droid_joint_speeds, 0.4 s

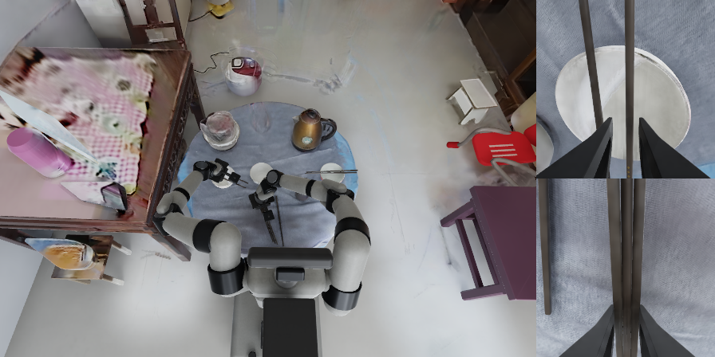R joints -51 4 -78 -68 -62 -44 -54, 380 78 56, 3 3 -100, -35 94 1, 19. L joints -41 48 -52 -77 -32 -7 -53, 519 271 86, 21 -7 -98, -88 43 -22, 20. Camera -140 48 1279, 48 0 -88, 1 -100 0

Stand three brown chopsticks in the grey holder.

[-0.13, 0.24, -0.04, -0.36, 0.03, 0.16, -0.01, 1.00, -0.03, 0.05, -0.02, -0.06, 0.04, 0.02, -0.02, 0.78]
